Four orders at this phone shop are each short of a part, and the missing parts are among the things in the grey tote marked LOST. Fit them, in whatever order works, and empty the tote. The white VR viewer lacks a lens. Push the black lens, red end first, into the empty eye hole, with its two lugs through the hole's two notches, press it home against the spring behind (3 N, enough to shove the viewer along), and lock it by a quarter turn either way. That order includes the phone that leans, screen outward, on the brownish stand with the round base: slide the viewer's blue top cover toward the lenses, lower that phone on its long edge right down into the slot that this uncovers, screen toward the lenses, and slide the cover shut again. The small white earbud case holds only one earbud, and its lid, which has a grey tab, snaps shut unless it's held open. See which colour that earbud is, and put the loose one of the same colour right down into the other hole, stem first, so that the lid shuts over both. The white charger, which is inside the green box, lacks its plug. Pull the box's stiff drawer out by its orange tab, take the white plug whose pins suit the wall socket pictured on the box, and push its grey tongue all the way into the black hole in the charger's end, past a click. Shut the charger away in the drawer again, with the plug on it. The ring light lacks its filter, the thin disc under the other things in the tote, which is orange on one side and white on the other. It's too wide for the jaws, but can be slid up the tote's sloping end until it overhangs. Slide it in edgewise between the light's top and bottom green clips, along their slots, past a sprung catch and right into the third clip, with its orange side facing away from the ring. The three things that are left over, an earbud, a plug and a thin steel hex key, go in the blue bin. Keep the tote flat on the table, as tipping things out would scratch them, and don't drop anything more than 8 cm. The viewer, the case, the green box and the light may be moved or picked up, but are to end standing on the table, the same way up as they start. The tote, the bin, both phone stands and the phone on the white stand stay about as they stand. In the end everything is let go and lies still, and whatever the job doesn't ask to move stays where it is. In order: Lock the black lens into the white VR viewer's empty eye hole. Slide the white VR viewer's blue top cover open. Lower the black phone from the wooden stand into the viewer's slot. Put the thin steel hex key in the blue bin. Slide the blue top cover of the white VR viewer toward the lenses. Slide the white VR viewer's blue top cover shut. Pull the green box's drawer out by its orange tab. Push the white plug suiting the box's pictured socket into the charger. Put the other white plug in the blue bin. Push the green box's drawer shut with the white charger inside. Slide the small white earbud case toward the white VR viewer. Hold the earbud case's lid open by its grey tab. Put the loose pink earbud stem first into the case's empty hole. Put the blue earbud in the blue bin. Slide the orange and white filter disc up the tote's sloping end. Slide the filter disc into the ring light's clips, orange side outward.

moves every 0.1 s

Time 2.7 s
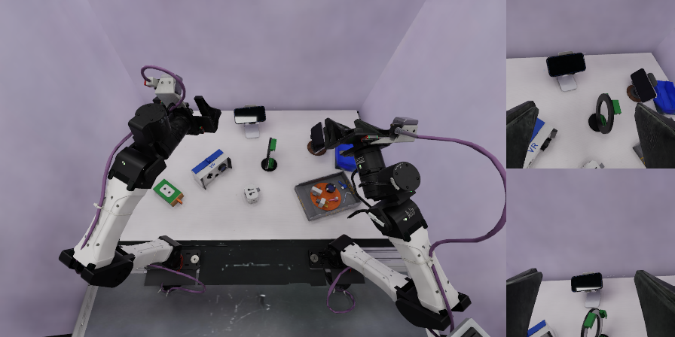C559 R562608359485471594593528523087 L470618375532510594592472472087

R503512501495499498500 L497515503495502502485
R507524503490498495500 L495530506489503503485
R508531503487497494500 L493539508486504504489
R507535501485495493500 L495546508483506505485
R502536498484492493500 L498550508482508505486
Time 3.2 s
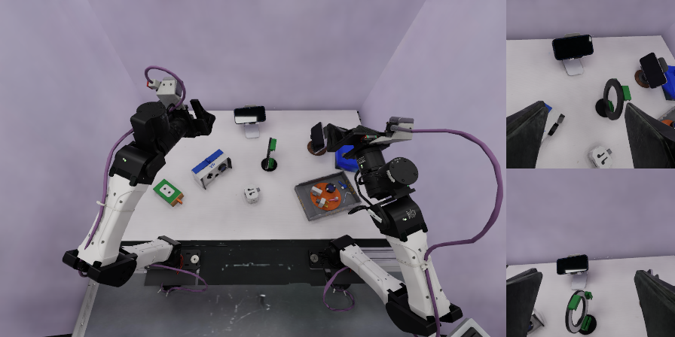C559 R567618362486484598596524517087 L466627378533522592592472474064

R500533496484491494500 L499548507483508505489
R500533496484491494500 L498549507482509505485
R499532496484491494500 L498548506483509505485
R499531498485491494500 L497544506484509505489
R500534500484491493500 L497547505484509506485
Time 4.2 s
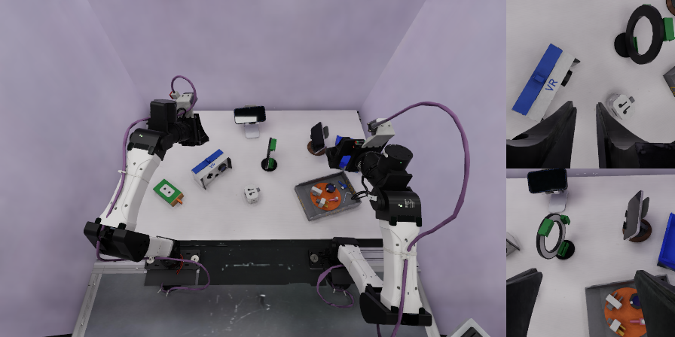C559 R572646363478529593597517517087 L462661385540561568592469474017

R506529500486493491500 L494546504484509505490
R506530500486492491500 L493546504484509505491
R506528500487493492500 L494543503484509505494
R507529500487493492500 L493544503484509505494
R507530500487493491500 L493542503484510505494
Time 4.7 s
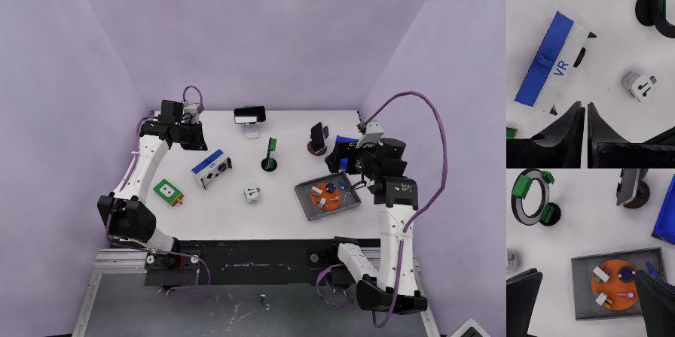C559 R575660364477550584597512519087 L459680387540577549591469474001

R507528500488494492500 L493536504486509504500
R508530500487494492500 L493535506486509504500
R510532500486494491500 L493535506486509504500
R511532500486495491500 L494531505487509504500
R512536500484495490500 L495520502491507502500
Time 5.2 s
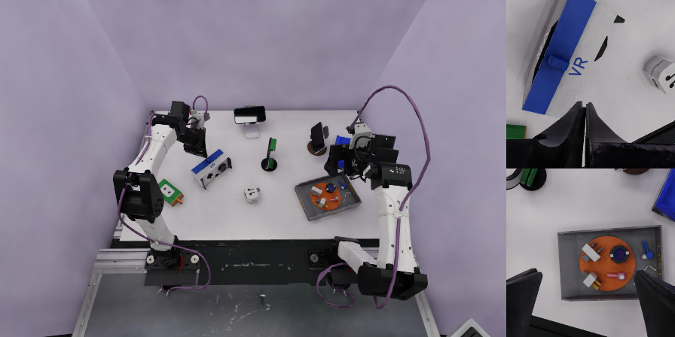C559 R578672365477567571597508524087 L457696390538588530591469473000

R513541500483495489500 L497506499496505500500
R511534499486496491500 L498495498500503499500
R511535499485496491500 L499492499501503499500
R511533498486496491500 L500491499
R511533499486496491500 L500491499
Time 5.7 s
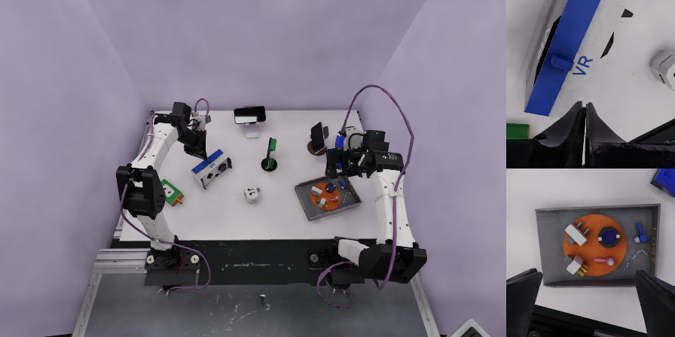C559 R582685367482581556597503526087 L456698390538589526591469472000

R509525497489496493500 L500492500
R507521496491496494500 L500496499
R505518496492496495500
R505519497492497495500
R504519496492497496500
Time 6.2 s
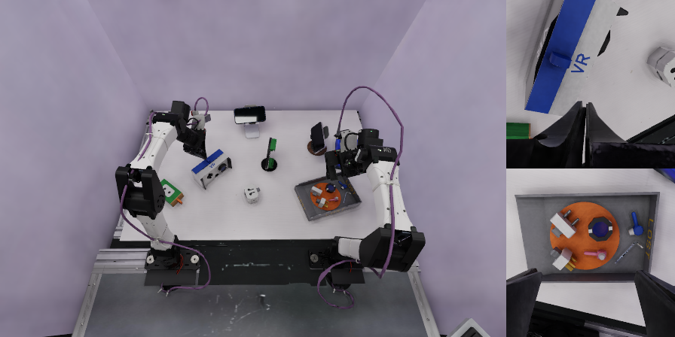C559 R585692367486587547596500528087 L456696389539588526590469470000

R503517496492497496500
R503514496494497496500
R502514496494497497500
R502513496494497497500
R502512496494498497500
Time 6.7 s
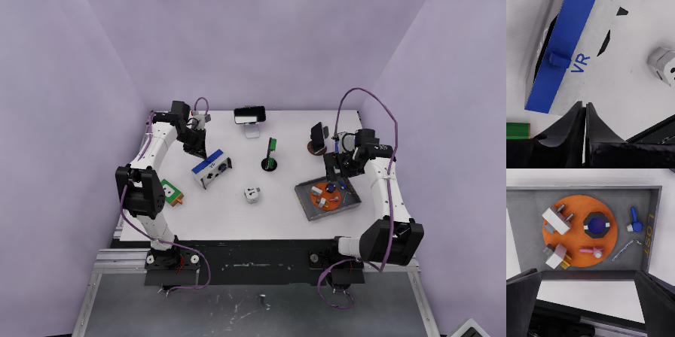C559 R586696367488590542596499529087 L456696389539588526590468470000

R501510496495498498500
R500507495496498498500
R499505495497498499500
R499504495498498499500
R499504495498498499500
R499504495498498499500
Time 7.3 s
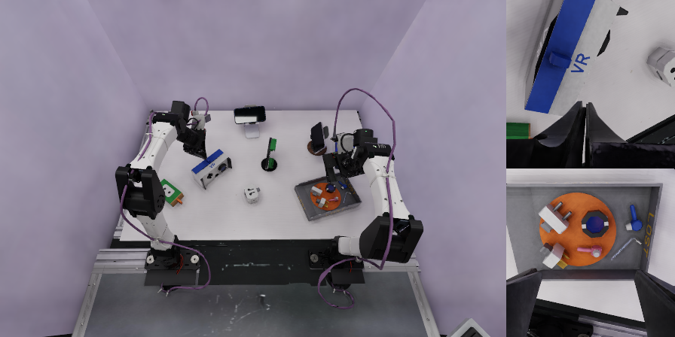C559 R586697367489591540595498530087 L456696389539588526590468470000

R499503496
R499502497
R500501498
hold
hold
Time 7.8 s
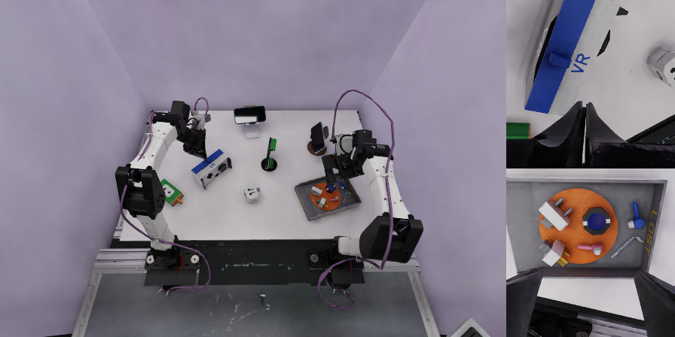C559 R586698366489592538595498531087 L456696389539588526590468470000

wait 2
R500504501496494497495
R500510502492488493495
R500514503488483489492
R501513505488480488495
R503509506489479487492
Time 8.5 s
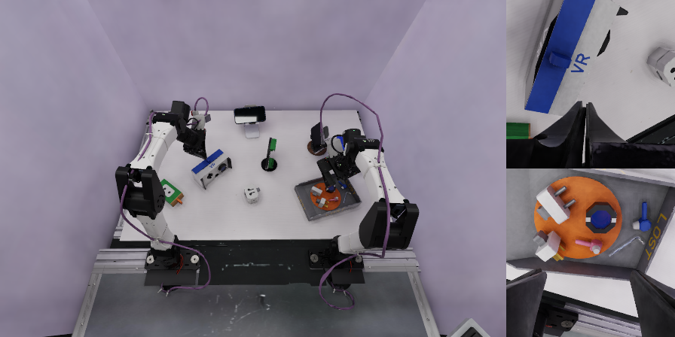C559 R585704366492597524588496547078 L456696389539588526590468470000

R505508506489479486494
R505509506489479486491
R505510505488479486494
R506510504488479486492
R506509505487479486495
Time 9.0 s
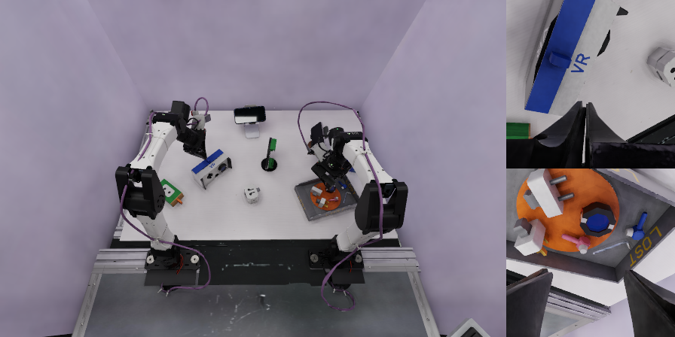C559 R585710367503600508571493570066 L456696389539588526590468470000

R506509505487478486493
R506510505487478486495
R506509503488480486495
R506506503489482487500
R506504503491485489500
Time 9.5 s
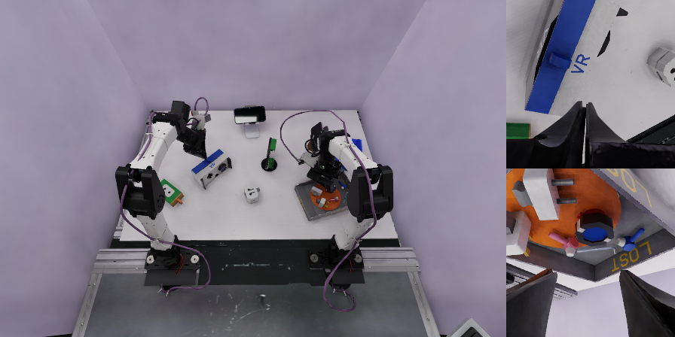C559 R585716368517598495550495586059 L456696390539588526590469470000

R506502504492486490500
R506502503492487490500
R506503503491487490500
R505502503492489491500
R505499502494493494500
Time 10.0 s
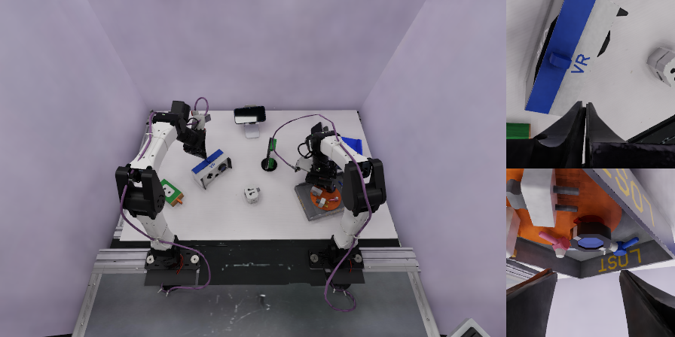C559 R586720369527596490536499593059 L456696390539588526590469470000

R505495501497496496500
R504493501498498497500
R503494501499499497500
R503494500
R502496500
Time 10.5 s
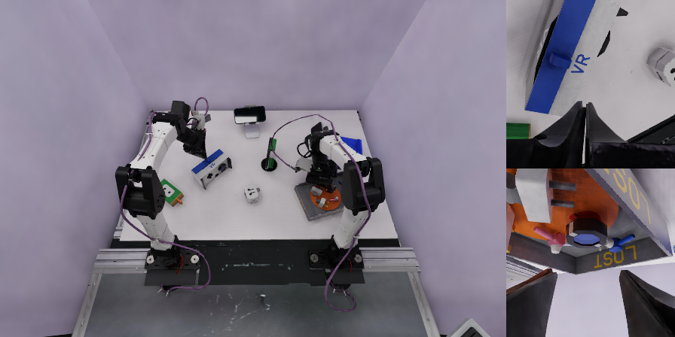C559 R587719369530595490534499594059 L456696390539588526590469470000

R501498499
hold
hold
hold
hold
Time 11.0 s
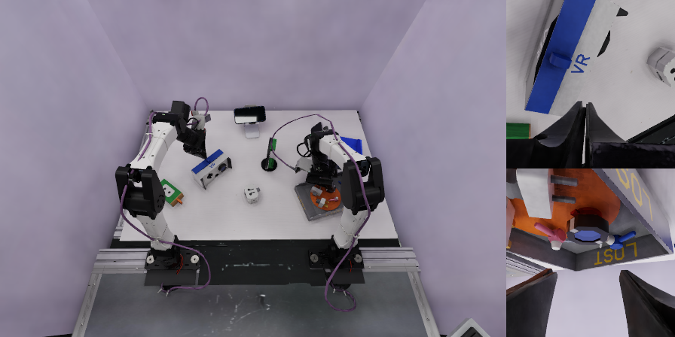C559 R587718369531594489534500594059 L456696390539588526590469470000

hold
R502509499500500501493
R503516498500500501493
R505521498500500501495
R504519498
R502518501
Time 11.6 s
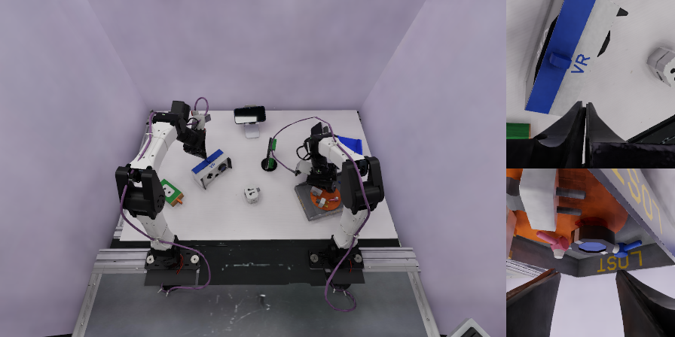C559 R587722368531594488533501594052 L456696390539588526590469470000

R502517503
R502517502
R502517501
R502516501
R502515501
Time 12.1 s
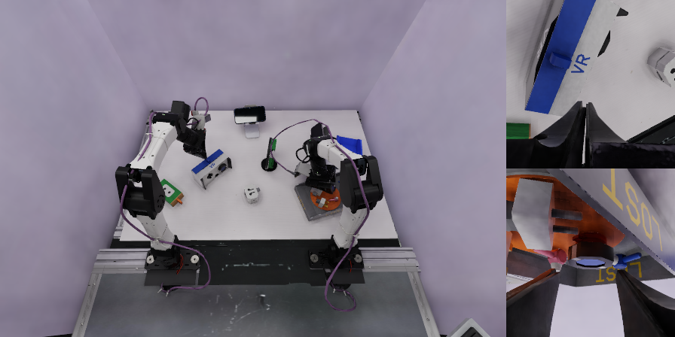C559 R587725368531594488533501594052 L456696390539588526590469470000

R502516501
R502513501
R502510501
R502507501
R502506500
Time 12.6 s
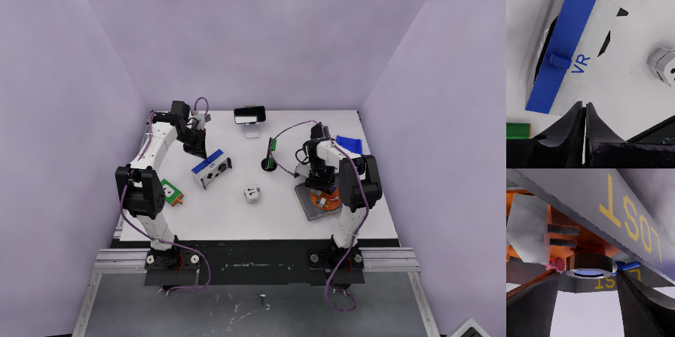C559 R587728368531594489533501594052 L456696390539588526590469470000

R502506500
R502505499
R502503500
R502502500
hold
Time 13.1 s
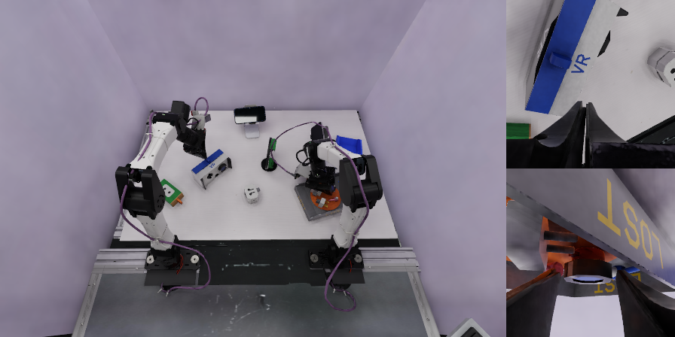C559 R588729368531595489533500594052 L456696390539588526590469470000

hold
hold
hold
R499500500500500500474 L499515496
R499499500500500500474 L498529492500499500500
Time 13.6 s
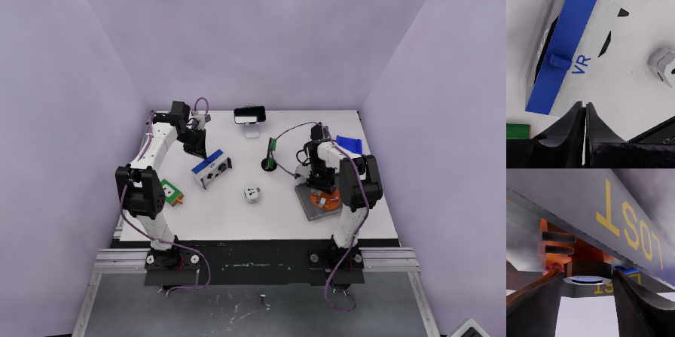C559 R588729368531595489533500594042 L456698389539588526590469470000

R499499500500500500482 L497537490
R499500499500500500461 L497524496
R499500499500500500461 L499508505504498499500
R499499500500500500461 L499497509505498499500
L499496506504498499500
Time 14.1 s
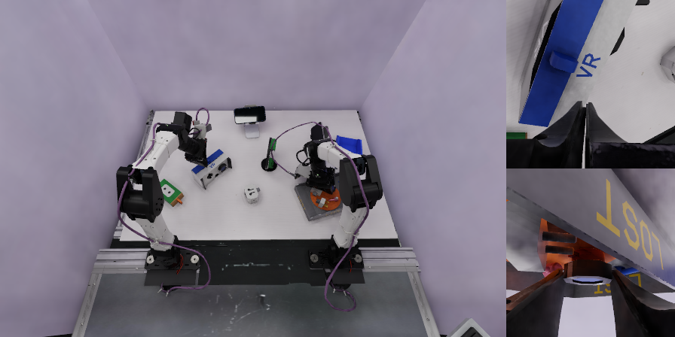C559 R588729368531595489533500594040 L456706386539588525590468471000

L499498502
R499484500
R499470500
R499467500
R492458497501501503490
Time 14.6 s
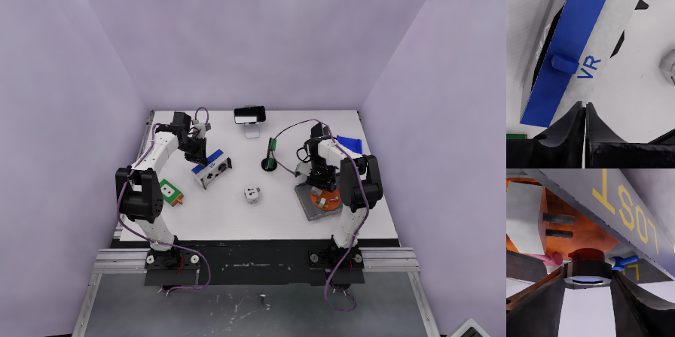C559 R588725369531595489533501594040 L456706387539588527590468471000

R486454492502502505490
R483455489501503506490
R477455486502505509490
R471457482501507511490
R467457479501508513490
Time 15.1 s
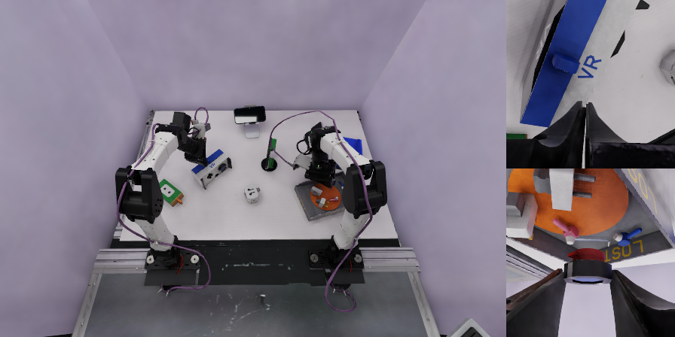C559 R582712367522597490536501593040 L456706387539588527591468472000

R474466482501507510490
R472467482502508512490
R469468481501509514490
R466467483502510515490
R460464485503511518490
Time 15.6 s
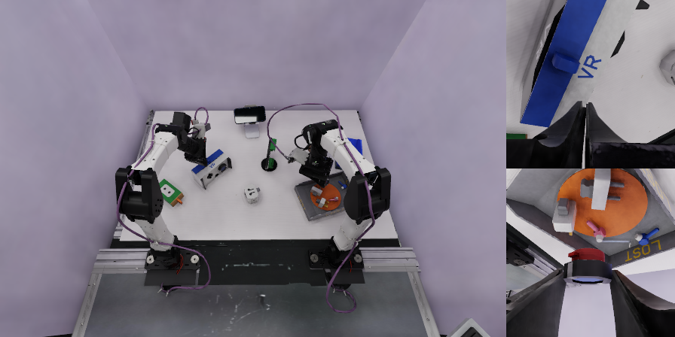C559 R571702363508599491543505590040 L456706387539588527591468472000

R458464484503512519490
R463469486503511517490
R460471486503512519490
R456471487503512521490
R462475491503511518490
